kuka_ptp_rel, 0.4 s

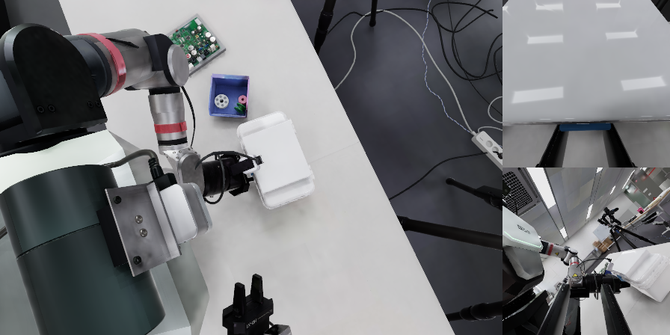R joints 16 -47 27 -90 14 -77 -19, 115 -157 261, 40 88 25, 70 -11 -71, 42. L joints -46 31 -102 -102 -28 82 -26, 223 93 64, 70 -5 -71, -7 -100 0, 43. Camera 182 -23 918, 6 14 -99, 91 -40 0

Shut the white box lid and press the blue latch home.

R: GRIP(42.4)
L: PTP_REL {A1 6.38, A2 -3.70, A3 0.00, A4 9.43, A5 -14.87, A6 1.87, A7 -4.07}
L: GRIP(31.8)
